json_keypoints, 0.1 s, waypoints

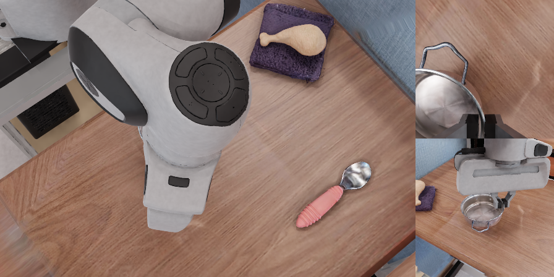R 312 -27 66, -19 -7 -98, 67 -74 -8, 5. Camera 515 -141 780, -25 22 -94, 65 76 0
{"arm": {"points": [334.7, -19.3, 183.4, 303.6, -17.9, 66.8, 320.5, -36.6, 64.8]}}

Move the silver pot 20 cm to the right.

{"arm": {"points": [337.3, -19.8, 182.2, 308.5, -20.1, 65.3, 321.8, -34.9, 63.8]}}
